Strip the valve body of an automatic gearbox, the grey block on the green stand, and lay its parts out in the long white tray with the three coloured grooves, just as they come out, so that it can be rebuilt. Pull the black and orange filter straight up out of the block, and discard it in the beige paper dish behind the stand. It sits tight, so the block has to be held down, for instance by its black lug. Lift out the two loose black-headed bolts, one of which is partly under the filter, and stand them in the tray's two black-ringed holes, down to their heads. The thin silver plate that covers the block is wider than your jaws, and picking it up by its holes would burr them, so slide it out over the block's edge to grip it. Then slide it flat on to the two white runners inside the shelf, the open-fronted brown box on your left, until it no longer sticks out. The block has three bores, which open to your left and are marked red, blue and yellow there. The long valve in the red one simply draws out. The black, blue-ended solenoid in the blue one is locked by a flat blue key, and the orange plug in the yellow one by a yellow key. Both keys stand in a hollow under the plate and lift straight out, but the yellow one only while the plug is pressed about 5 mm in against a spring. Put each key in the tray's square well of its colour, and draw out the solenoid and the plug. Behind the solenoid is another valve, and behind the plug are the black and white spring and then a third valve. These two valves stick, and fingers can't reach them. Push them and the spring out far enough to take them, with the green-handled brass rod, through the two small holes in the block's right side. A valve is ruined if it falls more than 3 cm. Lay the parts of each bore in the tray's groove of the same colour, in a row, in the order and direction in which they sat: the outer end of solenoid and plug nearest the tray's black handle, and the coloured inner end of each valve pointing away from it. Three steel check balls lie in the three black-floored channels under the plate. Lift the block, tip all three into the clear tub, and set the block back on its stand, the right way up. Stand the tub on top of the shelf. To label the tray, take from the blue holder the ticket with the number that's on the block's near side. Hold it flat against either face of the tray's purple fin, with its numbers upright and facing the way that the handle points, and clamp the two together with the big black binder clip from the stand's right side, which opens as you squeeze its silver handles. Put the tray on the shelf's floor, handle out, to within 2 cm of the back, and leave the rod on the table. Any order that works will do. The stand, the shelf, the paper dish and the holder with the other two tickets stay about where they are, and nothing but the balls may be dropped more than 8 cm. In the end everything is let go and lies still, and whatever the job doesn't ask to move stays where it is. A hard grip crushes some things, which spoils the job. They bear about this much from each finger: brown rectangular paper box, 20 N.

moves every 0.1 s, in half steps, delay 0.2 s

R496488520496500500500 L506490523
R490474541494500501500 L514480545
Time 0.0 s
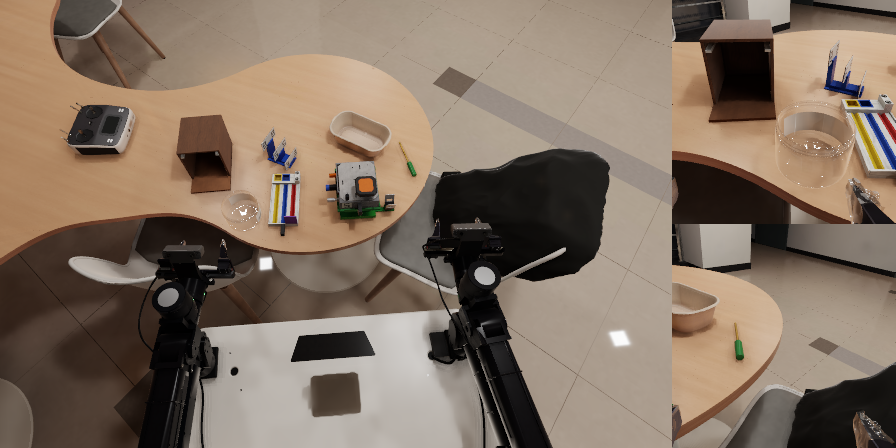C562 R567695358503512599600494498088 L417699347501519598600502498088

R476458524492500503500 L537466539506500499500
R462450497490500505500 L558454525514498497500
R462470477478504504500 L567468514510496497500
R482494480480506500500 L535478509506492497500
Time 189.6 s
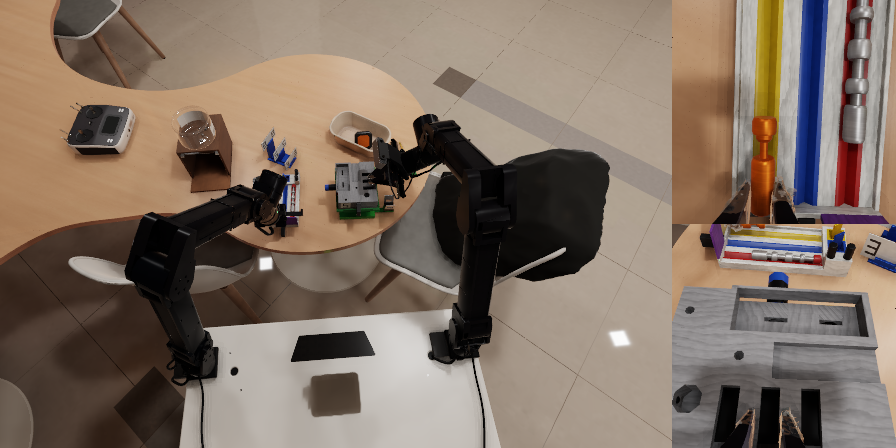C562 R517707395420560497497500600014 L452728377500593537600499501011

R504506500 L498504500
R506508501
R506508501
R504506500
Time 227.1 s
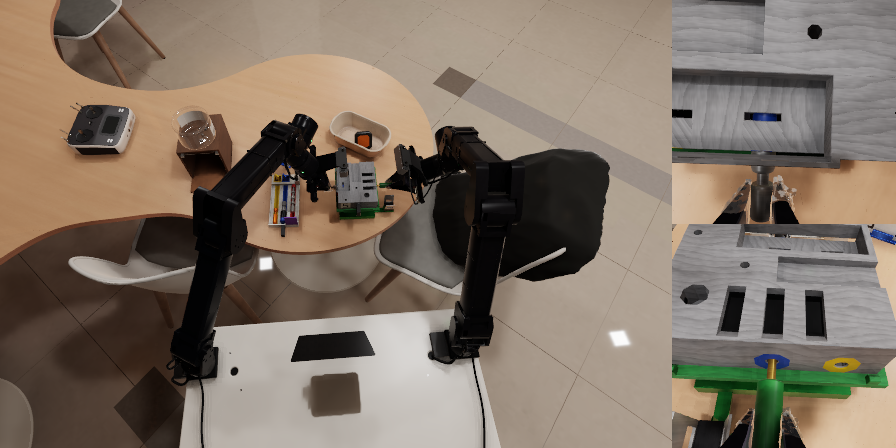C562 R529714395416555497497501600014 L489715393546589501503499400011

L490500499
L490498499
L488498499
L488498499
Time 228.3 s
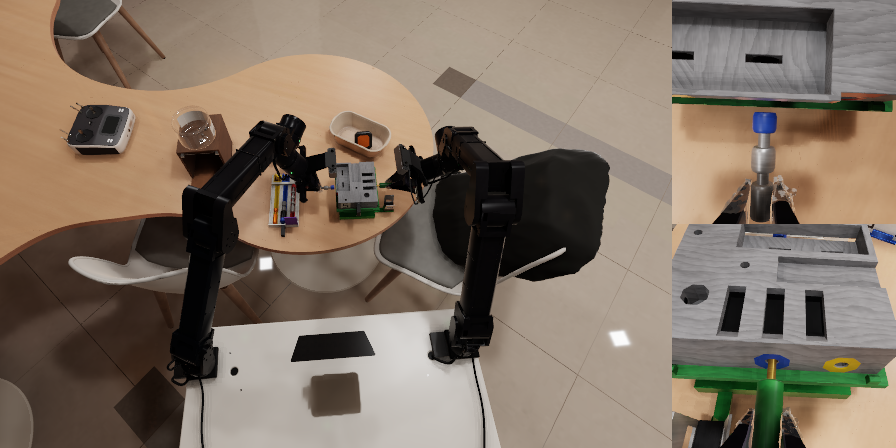C562 R529714395416555497497501600014 L484715393547588500503499400011

hold
R512500501 L486484501500496500500
R522500500 L472468500500490500500
R526500500 L468444499500478500500
R526500500 L472432500498468500500
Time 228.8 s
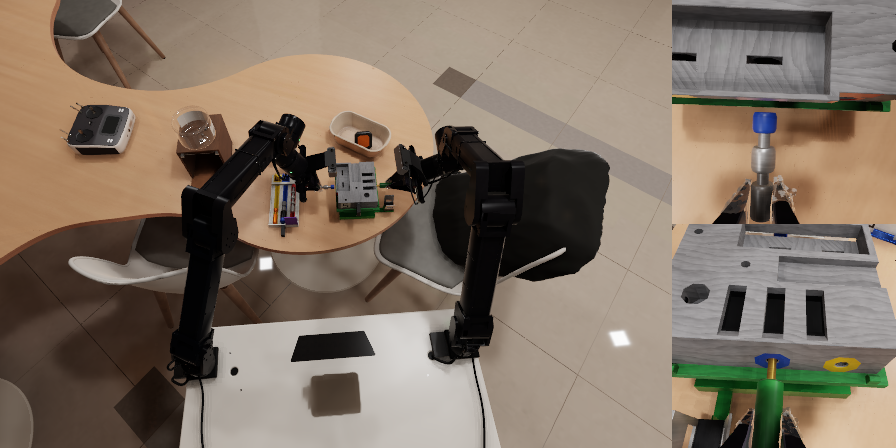C562 R530714395417555497496500600014 L482712393547588502504500400011

R518500500 L480446500498472502500
R520500500 L480454498496466504500
R524500500 L476454500496460504500
R530500501 L472462502498454502500
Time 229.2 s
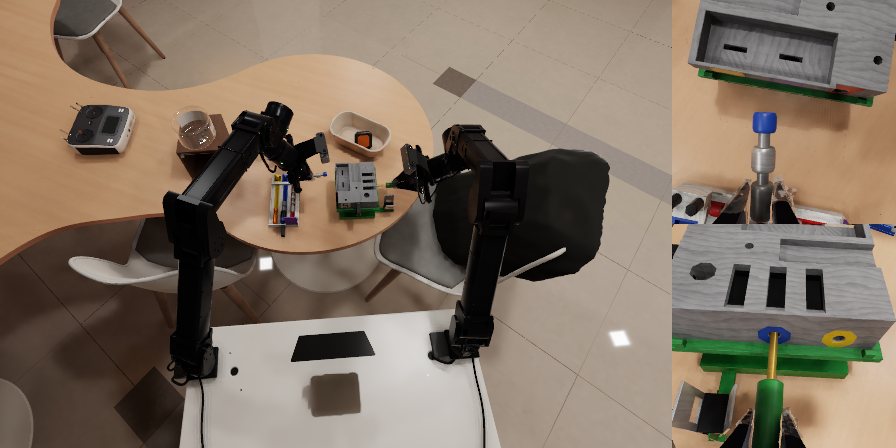C562 R535714395417555497496500600014 L478699394547587511524500403011

R530500499 L472478504498452502500
R530500499 L473498508498452502500
R528500498 L473504510498452502500
R528500498 L473502510500452502500
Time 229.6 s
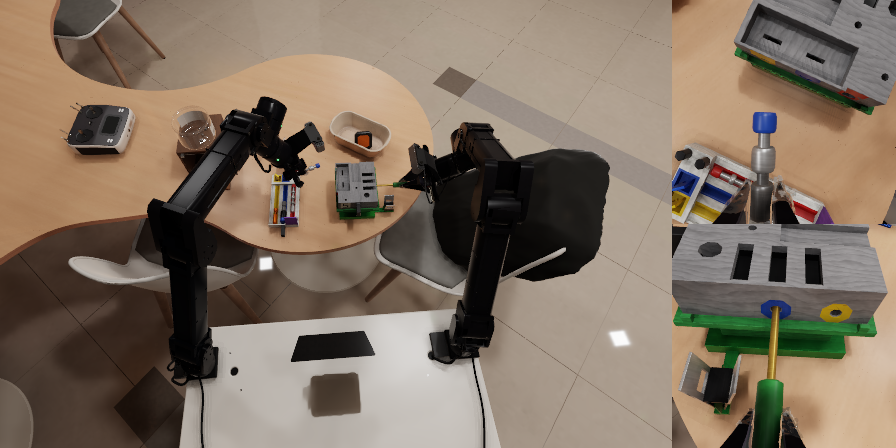C562 R540714396417555497496500600014 L474694393543588521546499411011

R528500500 L473500510502452502500
R530500501498502502490 L473500510502452500500
R532500499 L473502510502450500500
R542500500 L473502510500450500500
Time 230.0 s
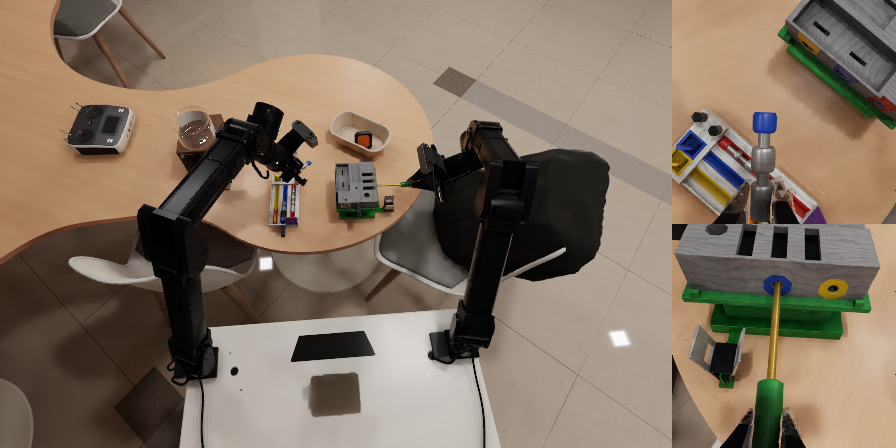C562 R546714396417555497497500600014 L469695394534588532571498429011

R548500502 L473502510500452502500
R532498525506500502490 L473506510502452502500
R512494545512500505490 L471510508502450502500
R498494550514500505490 L471526508502450500500
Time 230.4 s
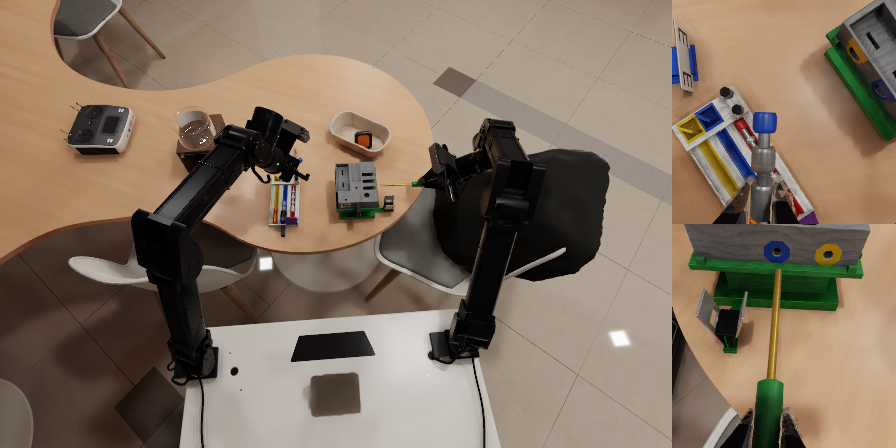C562 R554715398417556499498500600014 L466695394525588539586498448011

R492492542509500507490 L471540510502450500500
R492490525505500506490 L473560510502454502500
R491490509501502508490 L475568510504458502500
R492492501499502508490 L479560510504466502500
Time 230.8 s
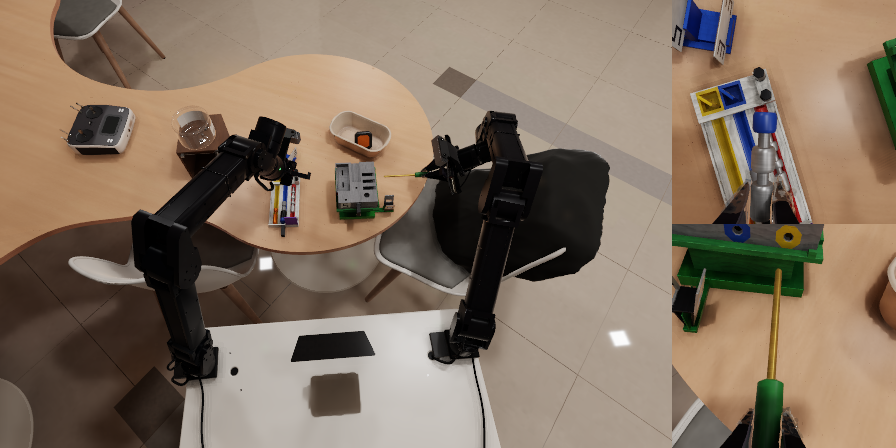C562 R555715406418558502496492600014 L461704394513589544597498476011

R494492501499502508490 L483552511504474502500
R494490503499502508490 L487544509502478502500
R494490503501502508490 L487542507502482502500
R494492501499502506490 L487538507502484504500
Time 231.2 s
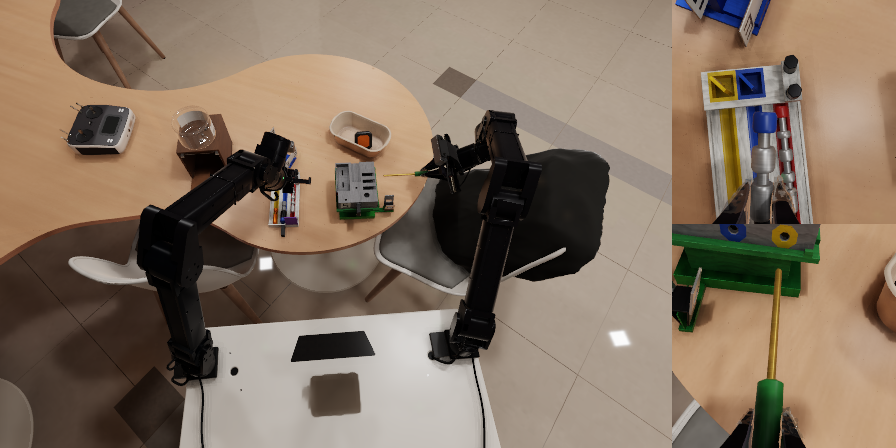C562 R555715406418557502497492600014 L460712395508588546599497489011

R498496500 L487532507502486504500
L490522505502490504500
L490518503502492504500
L490518505502490504500
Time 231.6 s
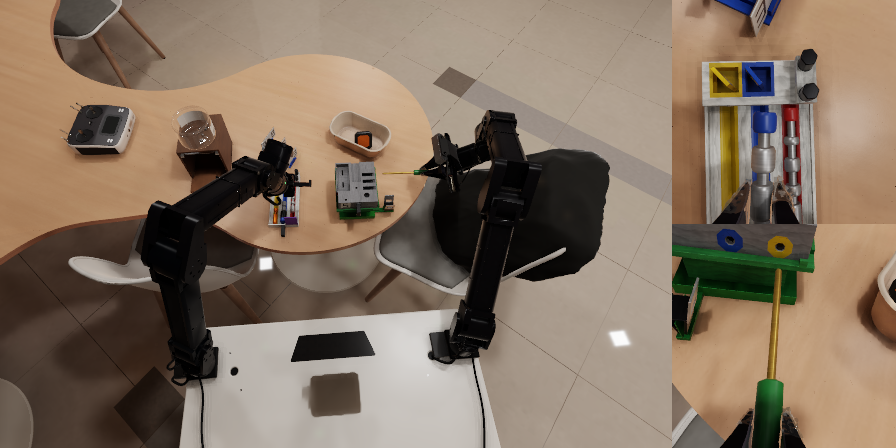C562 R554714406416555502498492600014 L459716395505589546600497495011

L490522505501490506500
L488524503501490506500
L490524503502490504500
L490518503502492504500
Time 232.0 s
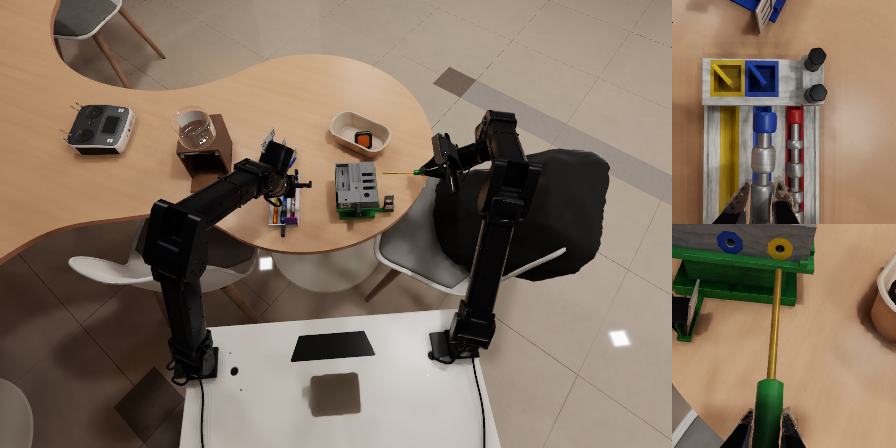C562 R554714406416555502498492600014 L458719395504588547600497497011

L492512503502494504500
L490508503501496506500
L490508503501496506500
L490508501501496506500
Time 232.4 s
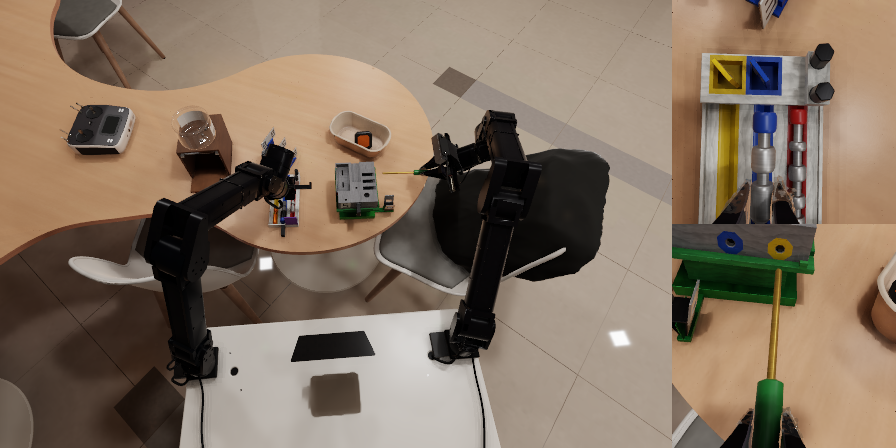C562 R554714406416555502498492600014 L458720395504588547600496499011

L492508501501496506500
L494506501
L496502502
hold
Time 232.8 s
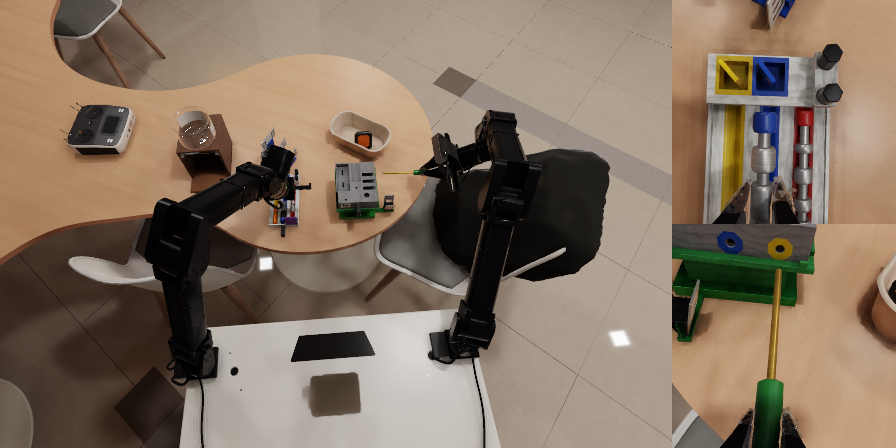C562 R554714406416555502498492600014 L457721395501588547600499500011

hold
hold
L502514500
L502524500
L502524500
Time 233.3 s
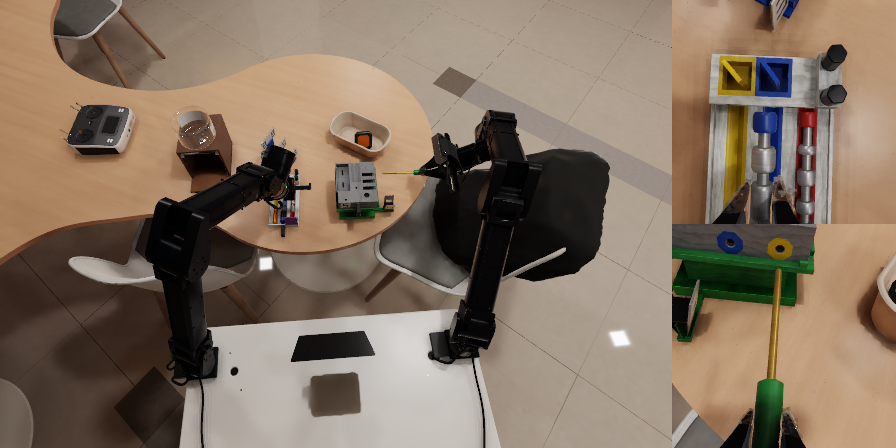C562 R554714406416555502498492600014 L457722396500588547600499501011

L502518500
L504514500
L502516500
L502514500
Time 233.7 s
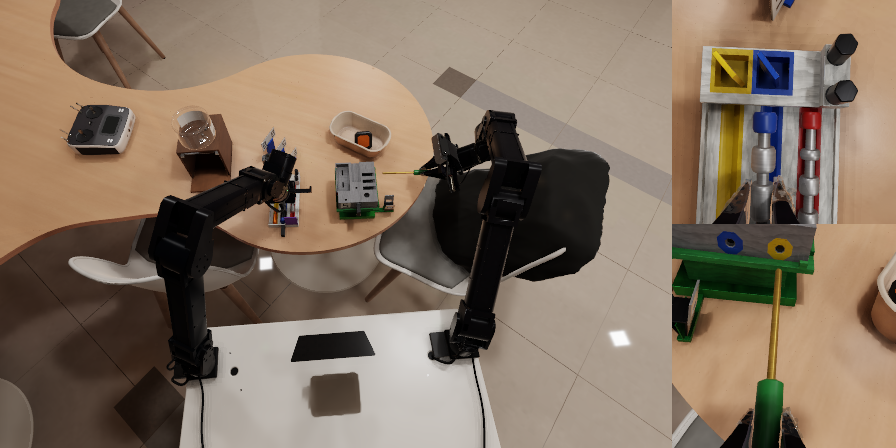C562 R554714406416555502498492600014 L457726396500588547600499501011

L502514500
L502514500
L502510500
L500504500
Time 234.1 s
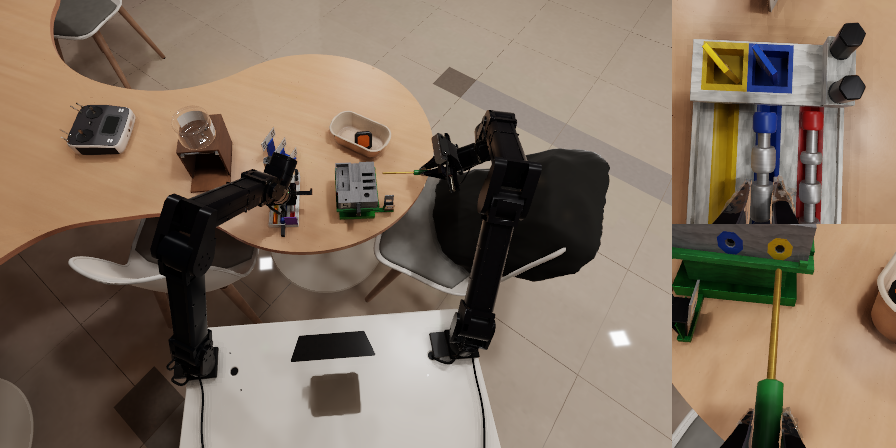C562 R554714406416555502498492600014 L458729396500588547600499501011

L500502498
hold
hold
L502498500500500500514
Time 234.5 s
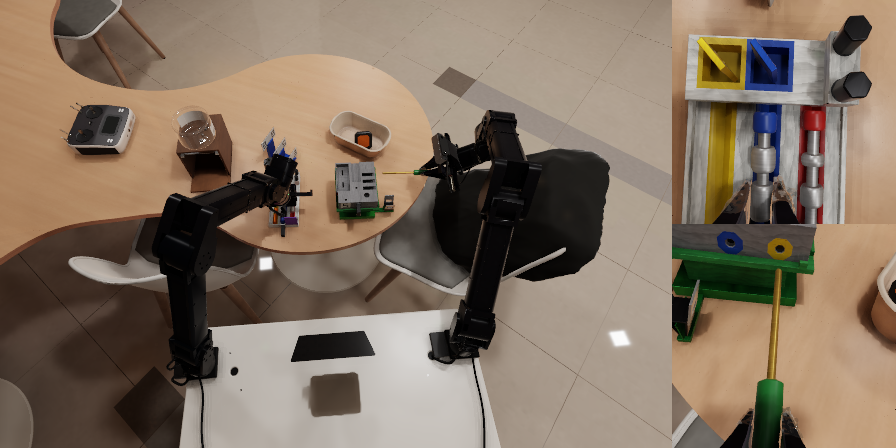C562 R554714406416555502498492600014 L457729395500588547600499501011

L502498500500500500508
hold
hold
hold
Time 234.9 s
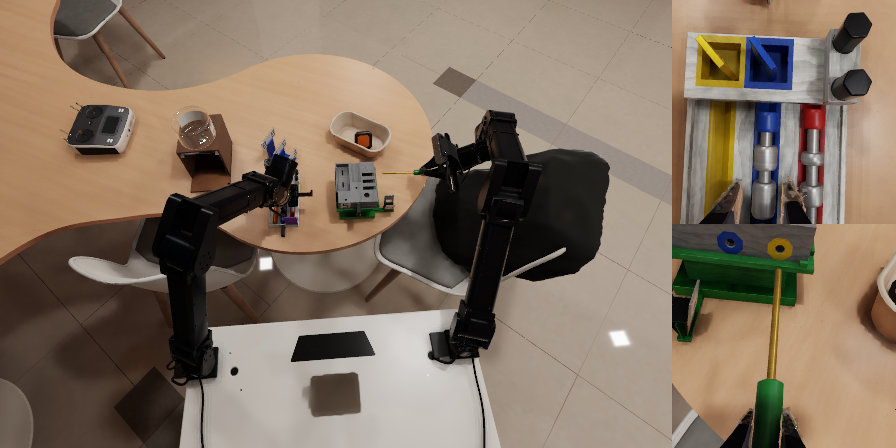C562 R554714406416555502498492600014 L458729395500588547600499501020

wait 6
L499484494
L499468486
L507448487502510500500
L513438491502518500500
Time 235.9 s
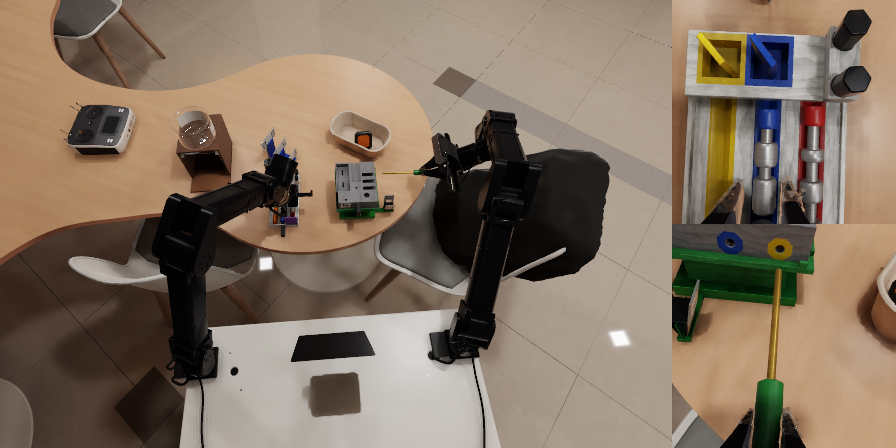C562 R554714406416555502498492600014 L458727394500588547600500501020

L522436500502530502500
L530436503504540502500
L534436505504546504500
L534436505504546504500
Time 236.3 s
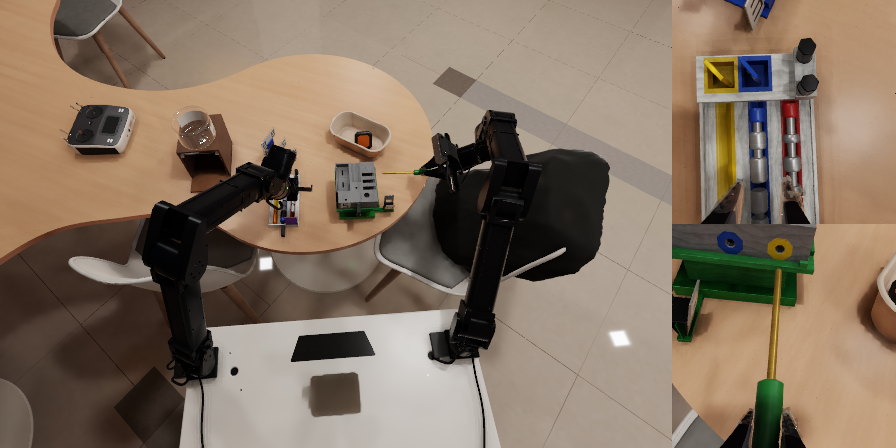C562 R554714406416555502498492600014 L461714395507587549599501483020

L532436505504546504500
L532438503504546504500
L532446503504546502500
L534452503504546502500
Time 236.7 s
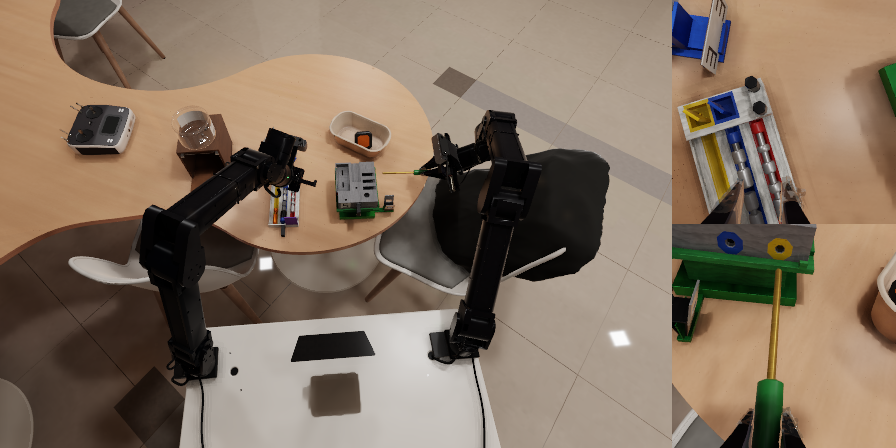C562 R554714406416555502498492600014 L466704397517586548592504461020

L534466503502546504500
L532476503502546504500
L532490503502548504500
L532494503504548504500
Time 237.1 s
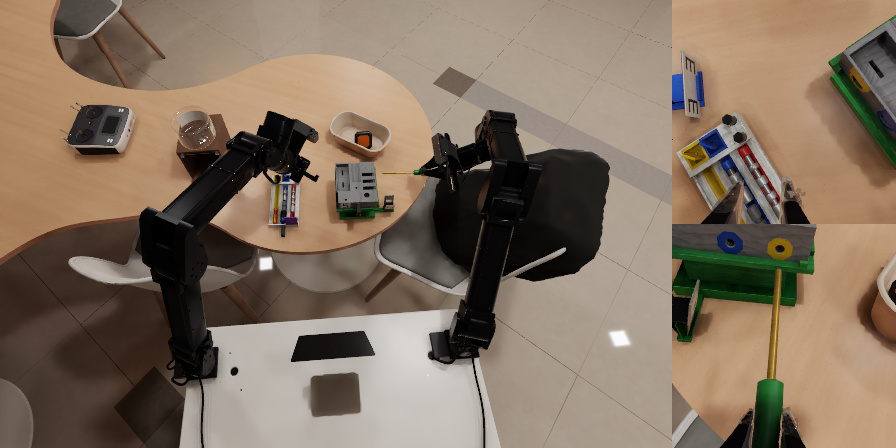C562 R554714406416555502498492600014 L472695398528585544578507438020

L532502505504546504500
L534506505504546502500
L534518505504546502500
L534524505504546502500
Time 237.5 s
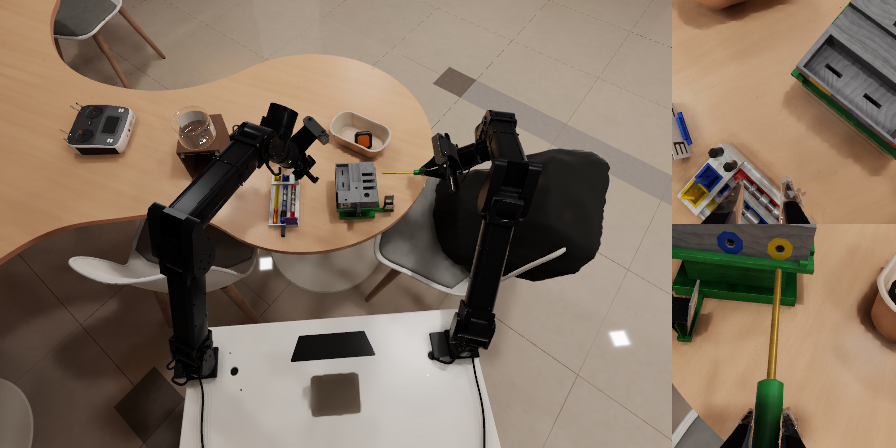C562 R554714406416555502498492600014 L478695400536585538559511420020

L534530505504546502500
L534534505504548500500
L522522500502532500500
L520518500502528500500
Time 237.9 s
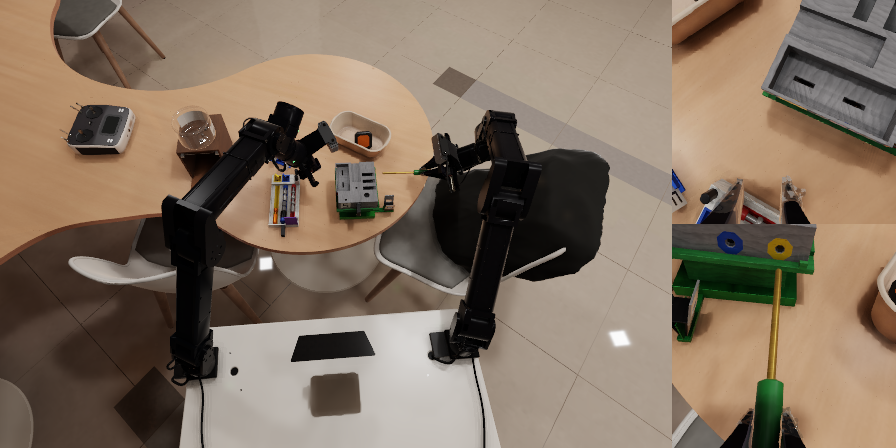C562 R554714406416555502498492600014 L484701401543586528533514407020

L520516502502528498500
L522520502502530498500
L514516497498520498500
L514508497500516498500
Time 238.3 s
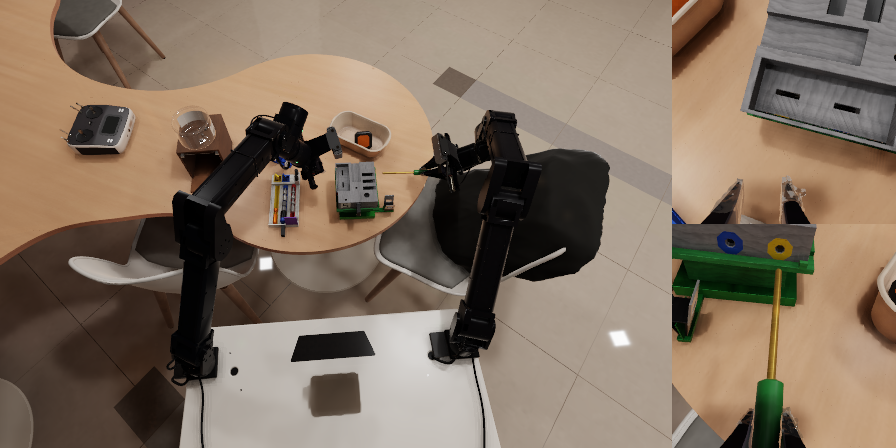C562 R554714406416555502498492600014 L486705402546586524520516403020

L514508497500516496500
L514512499500518498500
L514512499500518498500
L514510497500518498500
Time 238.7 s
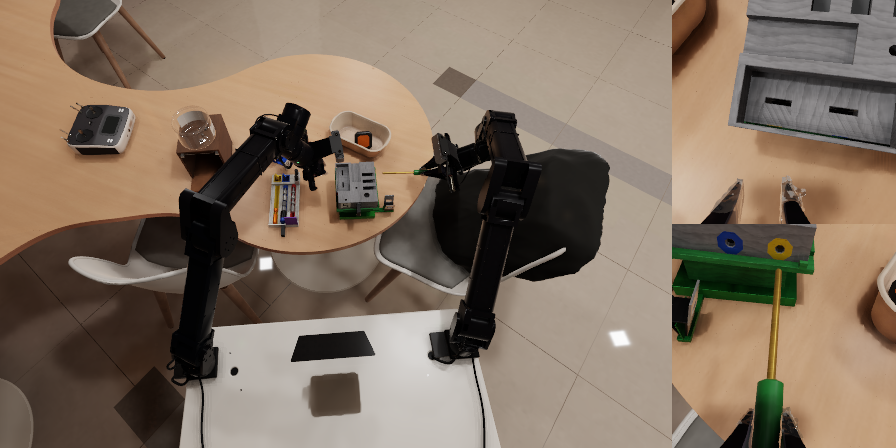C562 R554714406416555502498492600014 L488707403547586521512517402020

L514510497498518496500
L512506495498514496500
L508504495498508496500
L504498494498504496500
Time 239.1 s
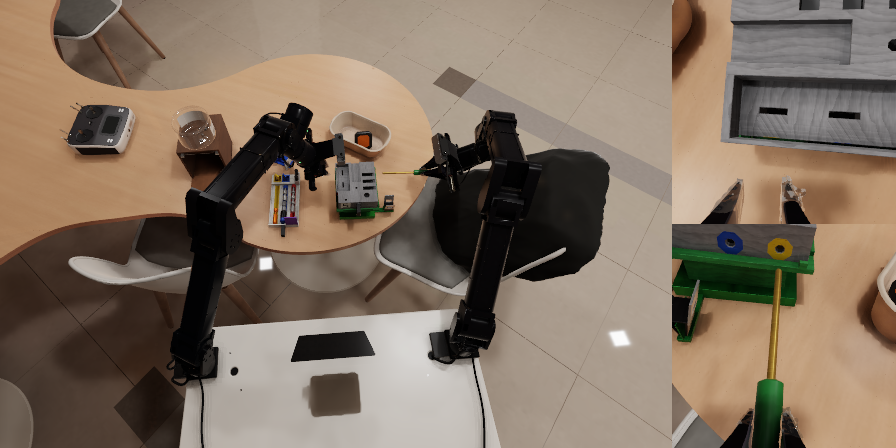C562 R554714406416555502498492600014 L489709403548586517504517402020

L504498496
L506498497
L506498497
L504498496
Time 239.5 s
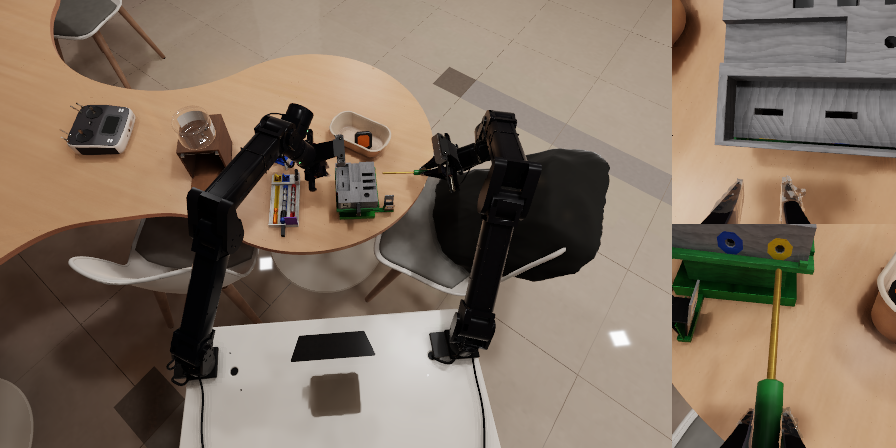C562 R554714406416555502498492600014 L489709403548586517504517402020

hold
hold
hold
hold
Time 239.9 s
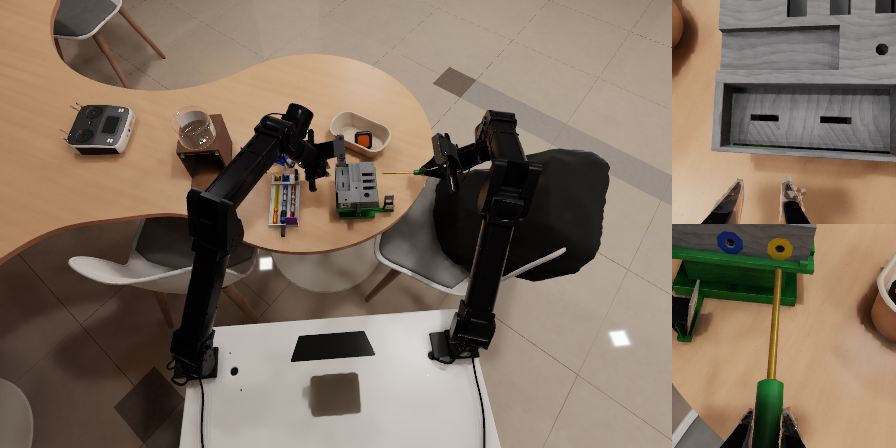C562 R554714406416555502498492600014 L490708403550585516503517401020

R492500501
R486500501
R482500500
R482498500
R484494501502500502490
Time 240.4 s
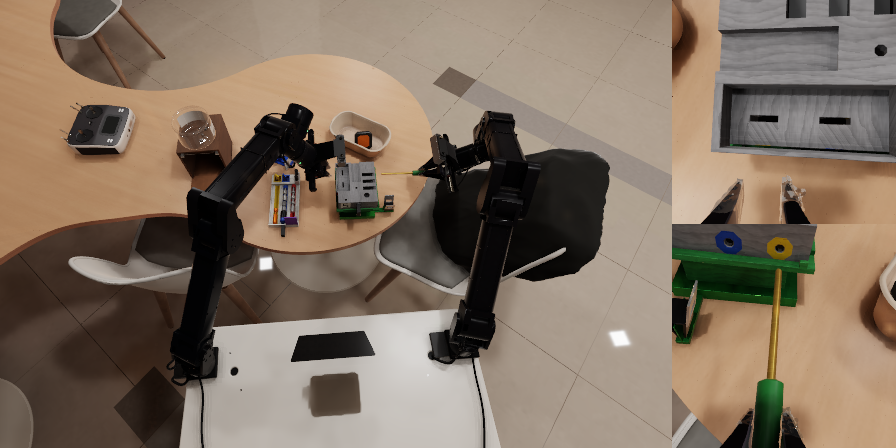C562 R552715406416555502498493600014 L490708403550585516503517401020

R484496501
R488496501
R494496501
R498494502
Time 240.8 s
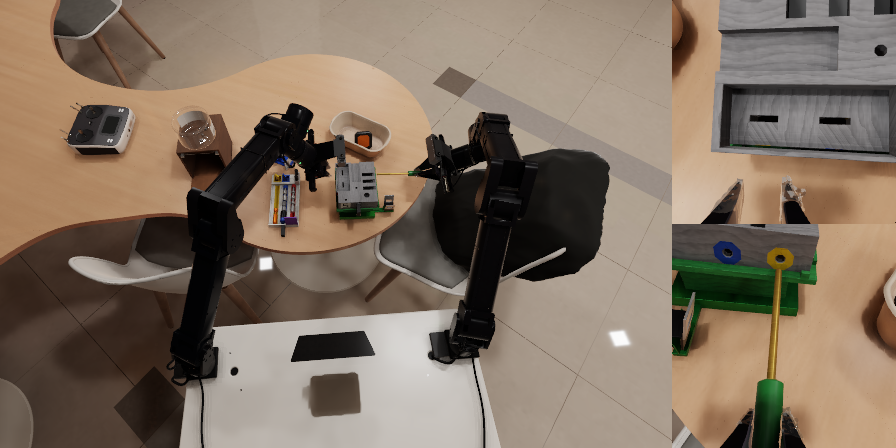C562 R550715406416554501497493600014 L490708403550585516503517401020

R500494502
R500496502
R500496500
R500496500
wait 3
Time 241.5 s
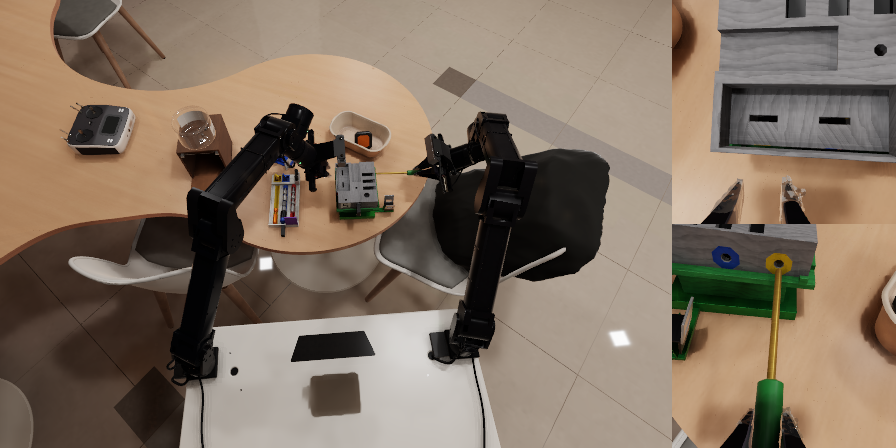C562 R549714406416554502498493600014 L490708403550585516503516401020

hold
R498500500
R494500499
R492498499
R490498501
R490498501
R492500499
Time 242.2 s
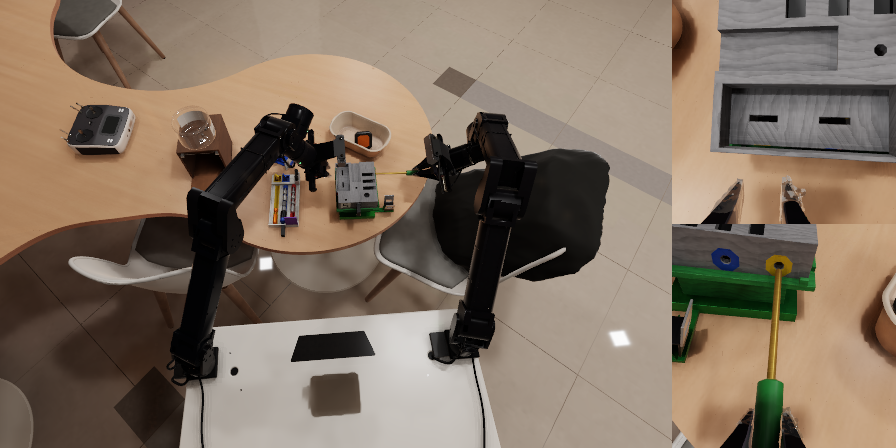C562 R548714406416554502498493600014 L490708403550585516503516401020

R492500499
R492500499
R492500501
R496500502
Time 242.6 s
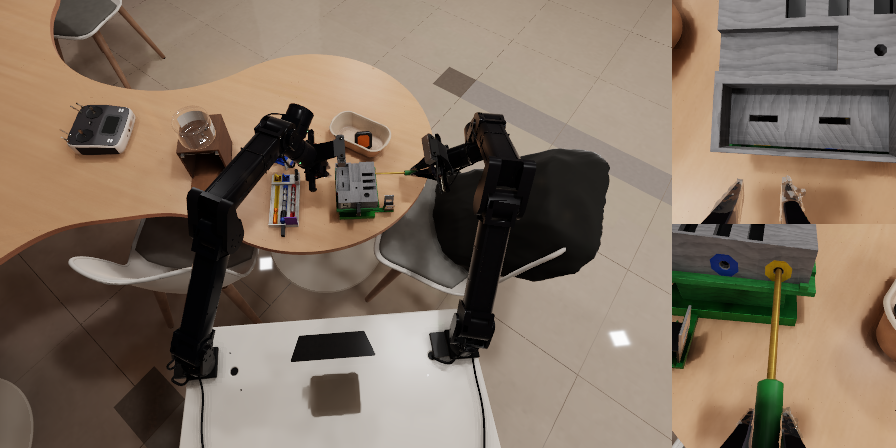C562 R547714406416554502498493600014 L490708403550585516503516401020

hold
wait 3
R488500499
R478500500
R470498499
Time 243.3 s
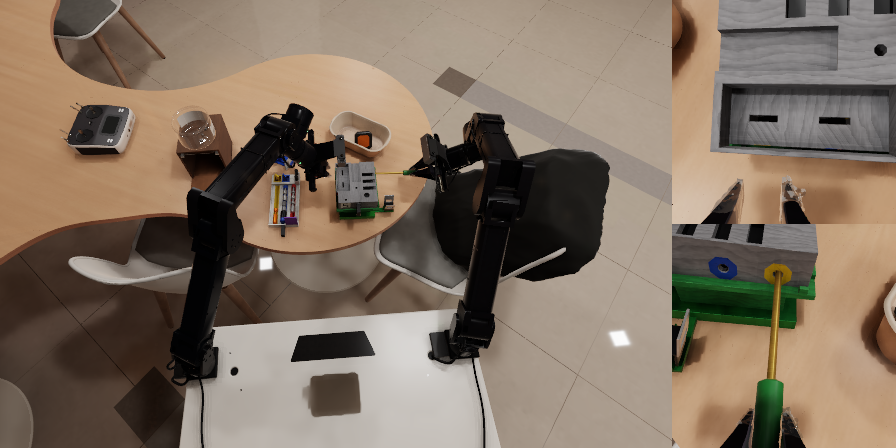C562 R546714406416554502498493600014 L490708403550585516503516401020

R470500499
R480500500
R484500501
R484500501
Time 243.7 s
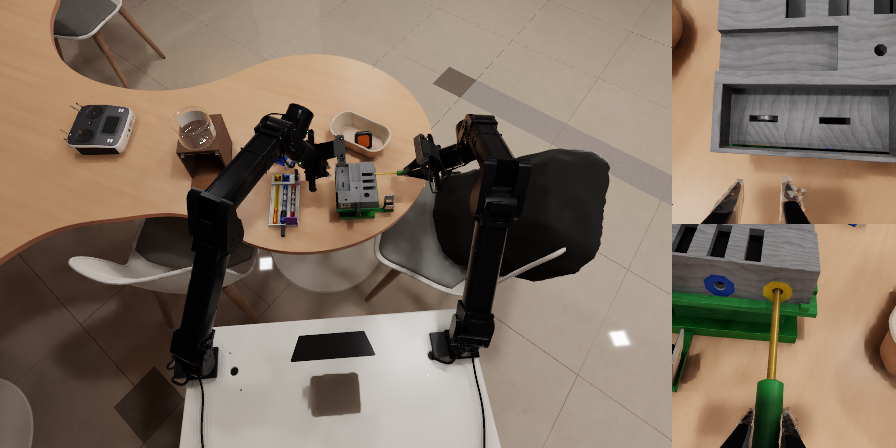C562 R542714406416554502497493600014 L490708403550585516503516401020

R480500500
R484500501
R488500501
R488500501
